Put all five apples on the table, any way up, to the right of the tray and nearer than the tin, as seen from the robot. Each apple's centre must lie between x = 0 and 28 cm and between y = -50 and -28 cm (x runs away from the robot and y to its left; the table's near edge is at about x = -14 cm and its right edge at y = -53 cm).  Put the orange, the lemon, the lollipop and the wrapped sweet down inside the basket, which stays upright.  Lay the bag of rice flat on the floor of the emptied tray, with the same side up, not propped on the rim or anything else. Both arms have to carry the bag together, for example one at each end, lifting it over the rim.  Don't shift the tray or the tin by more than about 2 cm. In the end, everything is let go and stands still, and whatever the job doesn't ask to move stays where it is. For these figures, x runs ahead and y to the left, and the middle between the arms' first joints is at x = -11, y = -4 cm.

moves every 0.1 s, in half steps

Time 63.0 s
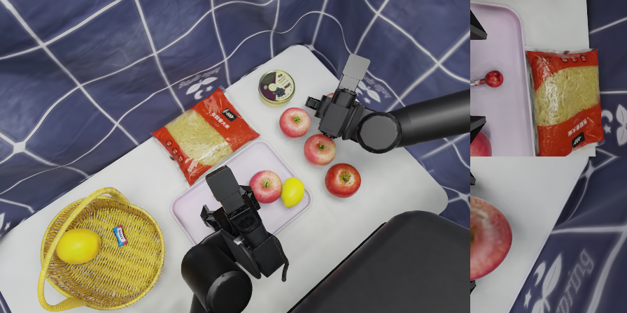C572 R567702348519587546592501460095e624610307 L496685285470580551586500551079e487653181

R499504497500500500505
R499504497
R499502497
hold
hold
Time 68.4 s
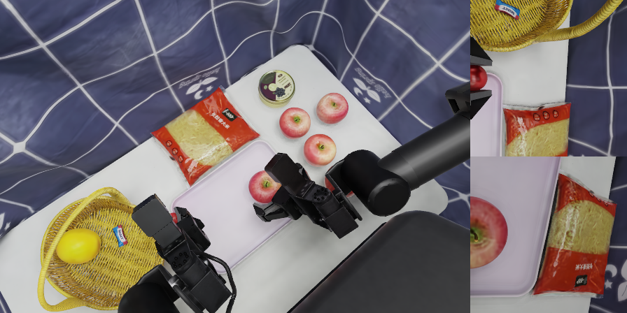C572 R520695294452579539563500577107e619618306 L469673272464576554577492563027e476648165

R483548515 L442502453516468494490
R488538514 L442506453516470494490
R495522507500500500460 L441508455516470494490
R501508503500500500460 L442508453515468496490
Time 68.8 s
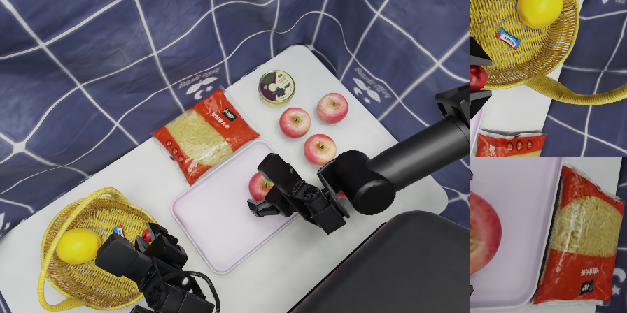C572 R518701296452578539563500578090e616621305 L457673264455570555561480577027e482643151

R503502499500500500462 L440514461518466495490e550482459
R502500501500502500481 L439522468519466494490
R502500501500502500482 L454526478509478494490
R501500498500500500482 L472524491502490497490
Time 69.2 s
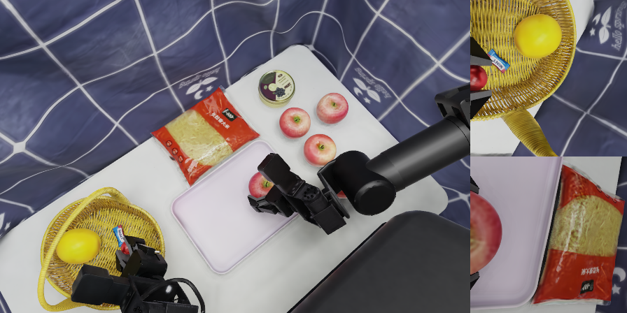C572 R518701296452578540564500577080e616621306 L447676259447567553545470584027e489641146

R501470498 L474524506
R500440500 L471530514
R495424507 L469532517
R495450507e513486502 L480520511
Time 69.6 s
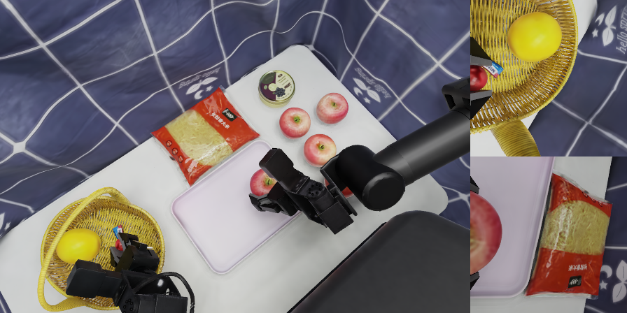C572 R518691296452579539563500577080e619617307 L442682261447567552545470584027e488643149

R519464515e531474497 L478528519
R545468523 L468544532
R552466531 L463552535
R552464531 L468544532
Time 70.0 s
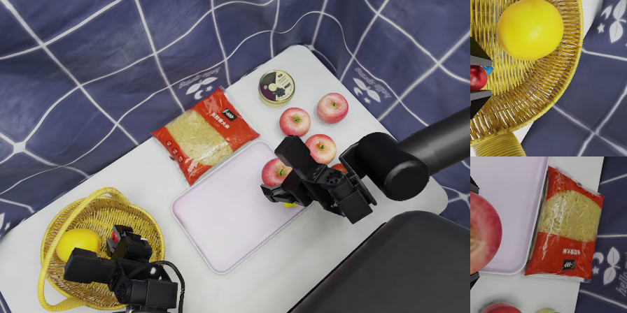C572 R525686299452579539563500578079e626610307 L436690266447567552545469584027e486646155

R555460533 L472538527
R550464530 L477532523
R526478518 L484522516
R507492507 L490514510
